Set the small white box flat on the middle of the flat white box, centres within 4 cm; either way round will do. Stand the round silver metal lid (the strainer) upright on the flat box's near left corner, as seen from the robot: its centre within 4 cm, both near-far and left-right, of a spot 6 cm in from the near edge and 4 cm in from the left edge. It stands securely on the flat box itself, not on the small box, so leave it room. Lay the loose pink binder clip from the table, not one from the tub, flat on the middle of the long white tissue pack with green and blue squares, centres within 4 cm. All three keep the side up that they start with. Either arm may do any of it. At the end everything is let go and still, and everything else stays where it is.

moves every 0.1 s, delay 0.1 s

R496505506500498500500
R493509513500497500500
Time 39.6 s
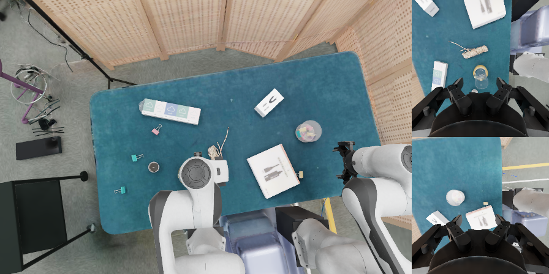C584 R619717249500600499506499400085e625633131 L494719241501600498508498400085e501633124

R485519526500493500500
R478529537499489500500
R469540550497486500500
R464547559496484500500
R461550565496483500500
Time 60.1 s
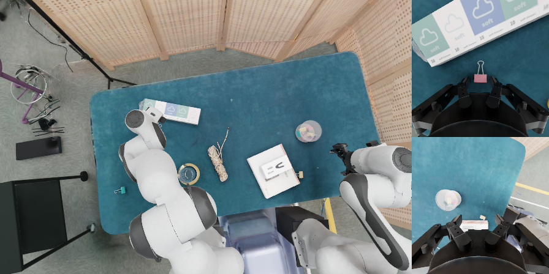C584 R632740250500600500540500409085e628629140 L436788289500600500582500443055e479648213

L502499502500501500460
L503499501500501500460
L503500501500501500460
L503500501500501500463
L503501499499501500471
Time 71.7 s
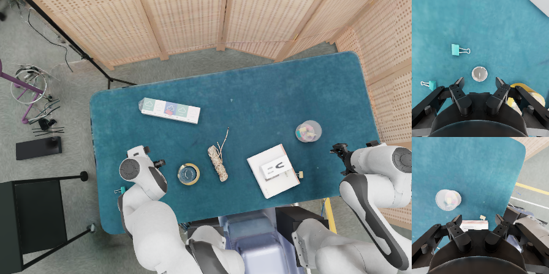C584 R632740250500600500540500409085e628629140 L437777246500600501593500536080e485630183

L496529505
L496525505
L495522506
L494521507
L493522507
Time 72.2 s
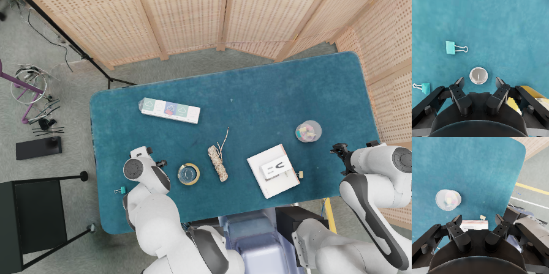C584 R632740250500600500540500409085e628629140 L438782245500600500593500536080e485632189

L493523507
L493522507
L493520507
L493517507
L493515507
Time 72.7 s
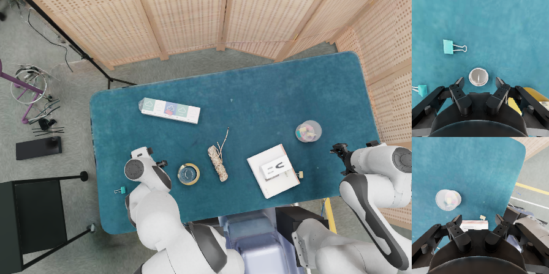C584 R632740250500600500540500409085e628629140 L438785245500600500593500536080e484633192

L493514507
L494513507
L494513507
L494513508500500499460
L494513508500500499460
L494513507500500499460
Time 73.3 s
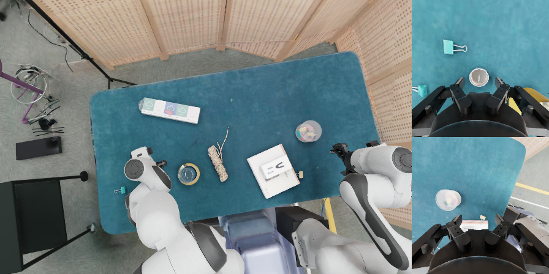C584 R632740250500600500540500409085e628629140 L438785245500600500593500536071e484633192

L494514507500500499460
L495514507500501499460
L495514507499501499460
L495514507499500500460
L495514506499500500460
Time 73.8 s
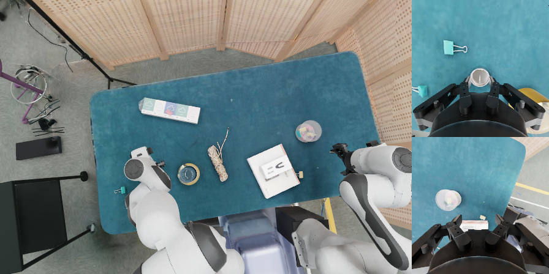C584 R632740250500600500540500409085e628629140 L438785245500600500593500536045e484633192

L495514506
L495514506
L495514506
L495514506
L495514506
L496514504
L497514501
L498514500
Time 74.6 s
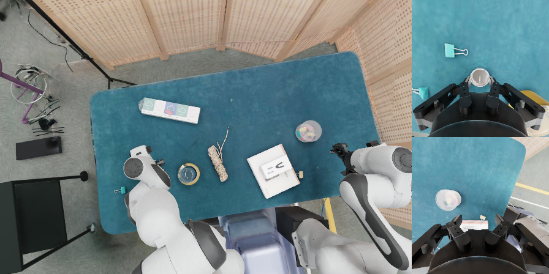C584 R632740250500600500540500409085e628629140 L437785247499600501593500536046e484634192

L499514499
L499514499
L499514499
L499514499
L499504499
L499493499
L500472500
L501452500
L514442507
L527438514
L539452518
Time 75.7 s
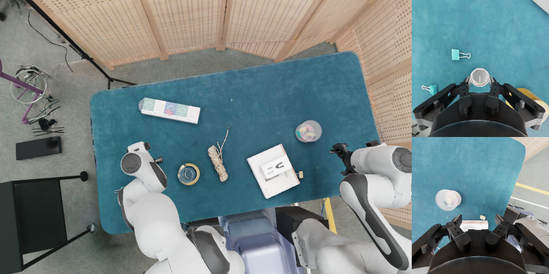C584 R632740250500600500540500409085e628629140 L437776250498600499593502535046e486631187

L545468518
L546482518
L533492509
L532494508
L533492508
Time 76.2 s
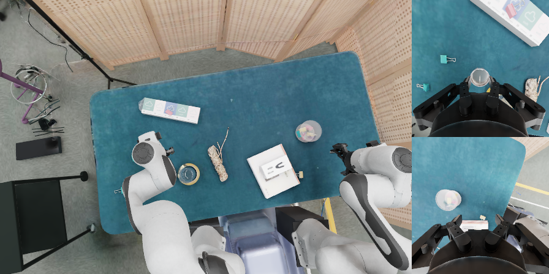C584 R632740250500600500540500409085e628629140 L451765259500600502593500536046e490628178

L537489511498499500490
L530489507
L533488506
L535487504
L540486504
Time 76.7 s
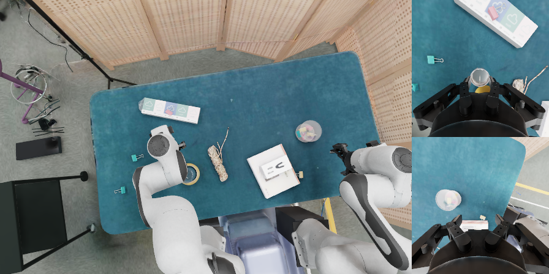C584 R632740250500600500540500409085e628629140 L464764265500600502593499536046e492627178

L531487501
L533487498
L535488496
L541487495497499500490
L532489493
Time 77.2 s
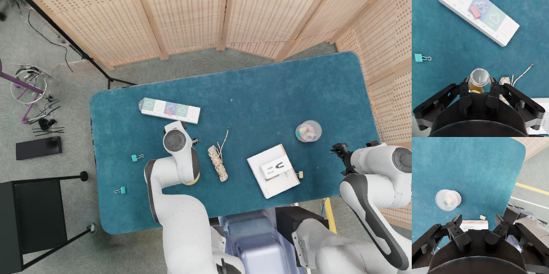C584 R632740250500600500540500409085e628629140 L478762268501600502593499537046e494627177

L534489489
L535489486
L541489483
L532491483
L533491478
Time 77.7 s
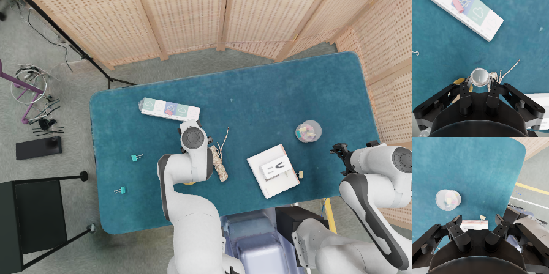C584 R632740250500600500540500409085e628629140 L492760269501600500593499537046e497626174

L533492474
L538492470499499501490
L529492473
L529492470
L529492467
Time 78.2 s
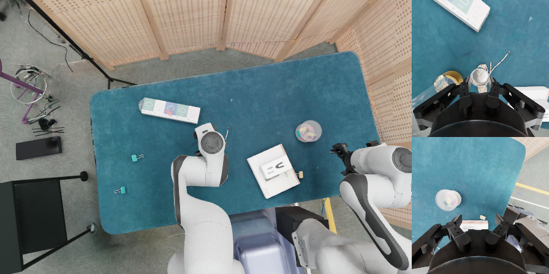C584 R632740250500600500540500409085e628629140 L506759264501600500593499537046e498626170

L533493463
L525494468
L526494466
L526494463499498501490
L530494459
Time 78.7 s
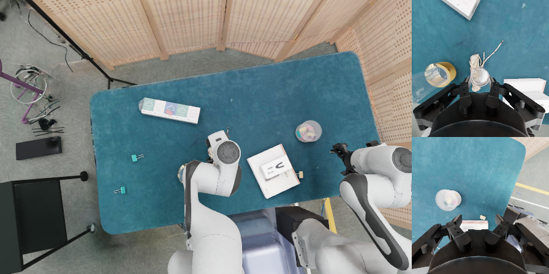C584 R632740250500600500540500409085e628629140 L517758256501600500593499537046e499625164

L523495465
L525495464
L527495462
L531496458
L524496465
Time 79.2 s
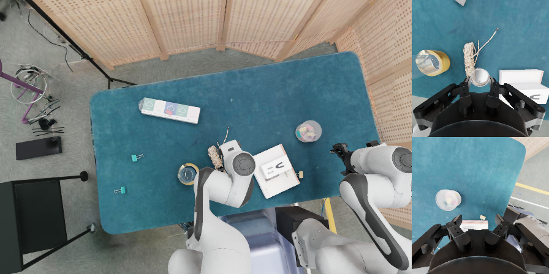C584 R632740250500600500540500409085e628629140 L528758247500600500593500537046e499625157

L524496465
L526497464
L530498461
L523498467
L524499468
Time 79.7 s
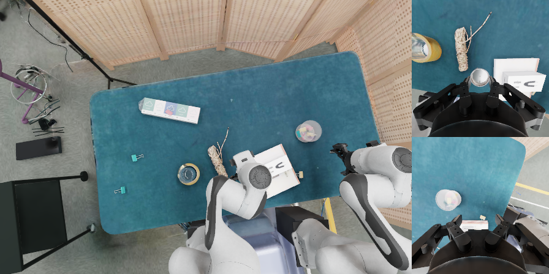C584 R632740250500600500540500409085e628629140 L540758238500600500593500537046e500625152

L526499468499497500490
L531500466499497500490
L523500472
L525502473
L527504475
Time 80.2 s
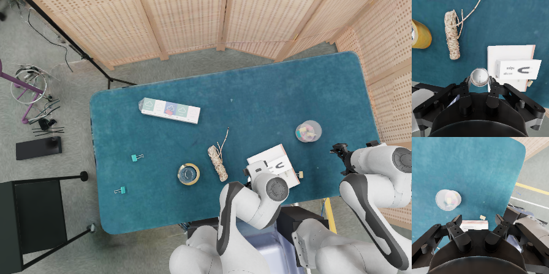C584 R632740250500600500540500409085e628629140 L552758229500600500592500538046e500626150

L533506475
L527505480
L531509485
L536514490
L541517492498497500490
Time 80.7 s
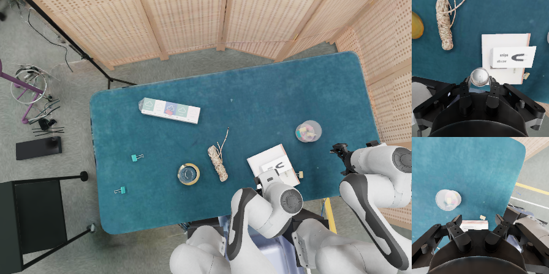C584 R632740250500600500540500409085e628629140 L562759222500600502592499538046e502626150

L542523496497498500490
L539528500496498500490
L526533504497499501490
L514536505497499501490
L506535505497499502490
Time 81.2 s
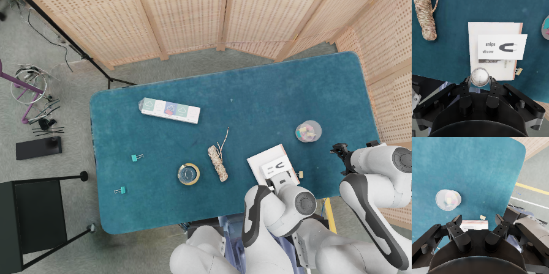C584 R632740250500600500540500409085e628629140 L575765220502600502592498540046e509626160

L502530504
L501524503
L501519503
L501516502
L500515502
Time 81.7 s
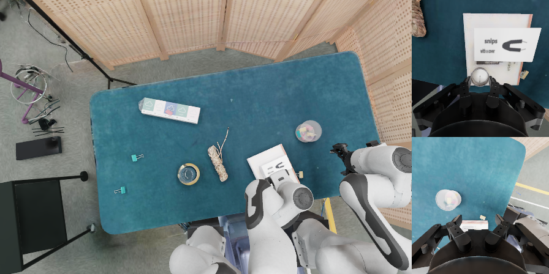C584 R632740250500600500540500409085e628629140 L576773221501600500591499541046e514627171

L499515502
L499516502
L499514502
L499511502
L499508503
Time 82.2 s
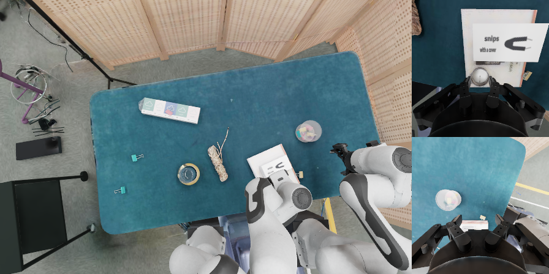C584 R632740250500600500540500409085e628629140 L577776221501600500591499540046e515628174

L498506504
L498506504
L497506503
L497506503
L497506503
L497506503
L497506503
L498505502
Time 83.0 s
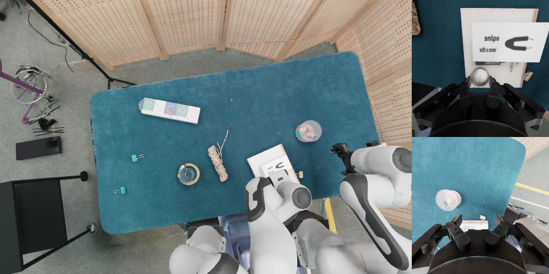C584 R632740250500600500540500409085e628629140 L577777221500600500591500540046e516628175

L500504502
L500503501
L500502500
hold
hold
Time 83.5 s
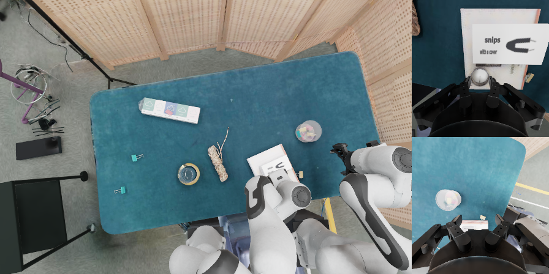C584 R632740250500600500540500409085e628629140 L576778221500600500591500541046e516629177

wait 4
L500501500500500500527
L500501500500500500527
L500501500500500500527
L500501500500500500520
L501500500500500500507
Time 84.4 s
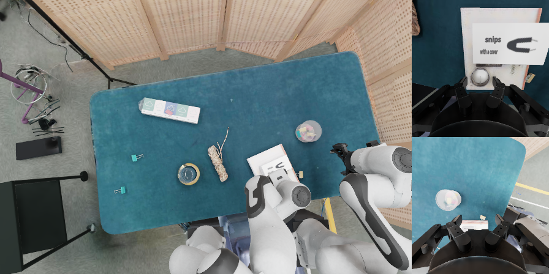C584 R632740250500600500540500409085e628629140 L576779221500600499591501541069e516629177

hold
L501498501
L501497501
L500497501
L500497500
L500497500
L500497500
L500489500
L500481500
L499463500
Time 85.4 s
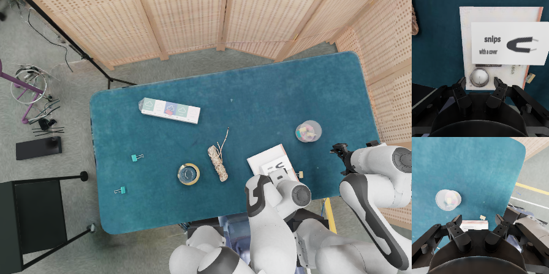C584 R632740250500600500540500409085e628629140 L577779222500600499591501541072e516629177

L498447498
L493429496
L489417494
L482417490503502499500
L477421486503502498500
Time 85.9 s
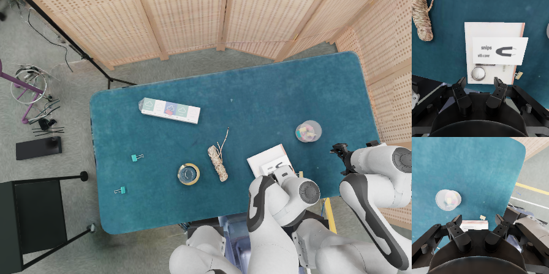C584 R632740250500600500540500409085e628629140 L577764224498600498591503542072e511627165

L475437483502501498500
L476452482501501497500
L482471482500501497500
L489485482499501497500
L494493482498502497500
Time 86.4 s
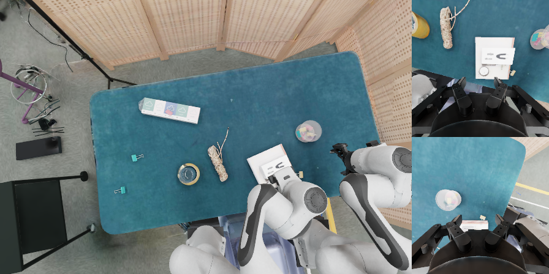C584 R632740250500600500540500409085e628629140 L570745224497600501591502542072e502626145

L497496483498502496500
L497496483498502496500
L498495484498502496500
L498494484498501496500
L499494485498501496500
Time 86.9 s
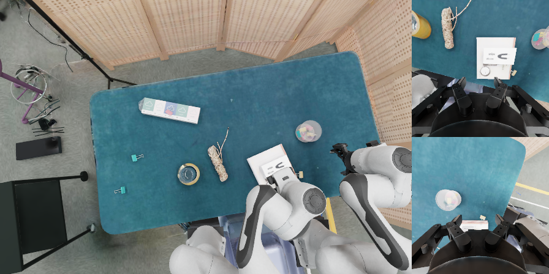C584 R632740250500600500540500409085e628629140 L569745224497600501591503541072e501626144

L499494485498501496500
L499494485498502496500
L499494485498502496500
L499494485499502496500
L499494484499501496500
L499494484499501496500
L499494485499501496500
L499494485499501496500
L499494485499501496500
L499494485499501496500
L499494485499501496500
L498493487499501497500
L497492491
L497492496
L499493498
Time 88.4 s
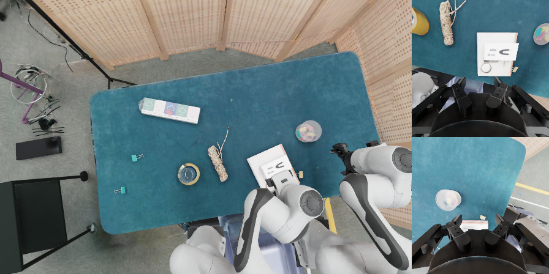C584 R632740250500600500540500409085e628629140 L569745220499600499591501541072e499627142

L500494499
L500494499
L501495500
L501494500
L501494500
L501494500
L501494500
L501494500
L501495500
L500496500
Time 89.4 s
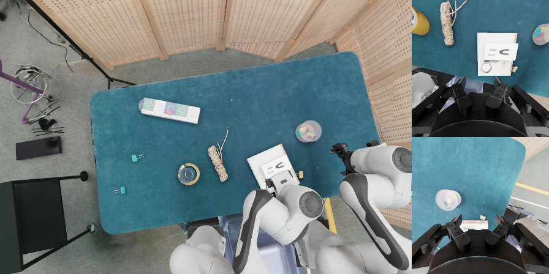C584 R632740250500600500540500409085e628629140 L569744220500600499591501541072e499627141

L500497500
hold
hold
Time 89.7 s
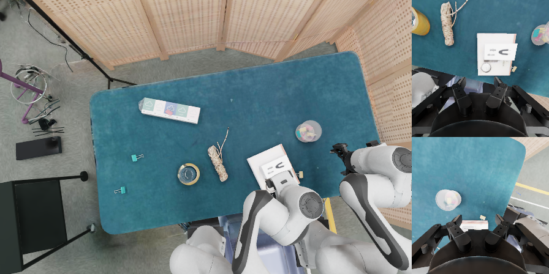C584 R632740250500600500540500409085e628629140 L569743220500600500591500541072e498627140

done
